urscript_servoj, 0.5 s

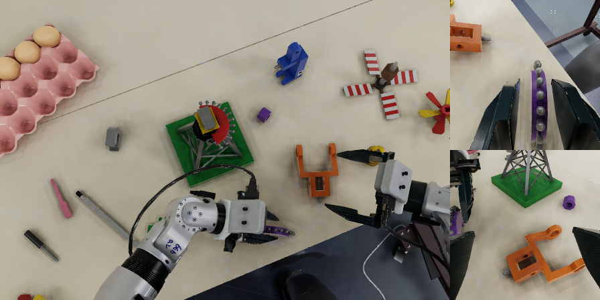R joints 9 -42 -18 -14 30 8 58, 234 -173 90, 57 76 -31, 81 -58 4, 82. L joints -58 32 -65 14 -29 -1 -56, 203 -53 37, -37 -79 -50, -91 42 0, 27. Camera 141 53 829, 26 -9 -96, -33 -94 0
servoj([0.1595, -0.7250, -0.3074, -0.2516, 0.5158, 0.1472, 1.0207]) # right
rq_move(0) # right
servoj([-1.0192, 0.5640, -1.1424, 0.2446, -0.5051, -0.0224, -0.9788]) # left
rq_move(172) # left

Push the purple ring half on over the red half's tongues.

servoj([-1.0114, 0.5593, -1.1510, 0.2464, -0.5034, -0.0242, -0.9764]) # left
rq_move(255) # left
